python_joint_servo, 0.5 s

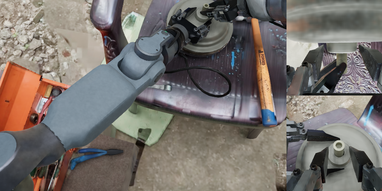R joints 7 65 -55 36 61 -26 -42, 732 -105 74, 35 60 -72, 72 -66 -21, 33. L joints 5 -76 54 -53 113 -11 4, 727 -95 50, 66 -54 -51, 63 78 -1, 53. Camera 301 18 859, 24 6 -97, 0 -100 -6
right.servo_j([0.118, 1.142, -0.956, 0.635, 1.063, -0.457, -0.734])
right.gripper.move(0.033)
left.servo_j([0.089, -1.324, 0.942, -0.926, 1.970, -0.184, 0.068])
left.gripper.move(0.053)

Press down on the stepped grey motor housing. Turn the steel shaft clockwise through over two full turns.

right.servo_j([0.118, 1.140, -0.955, 0.650, 1.070, -0.469, -0.709])
right.gripper.move(0.000)
left.servo_j([0.089, -1.323, 0.942, -0.929, 1.970, -0.183, 0.069])
left.gripper.move(0.020)
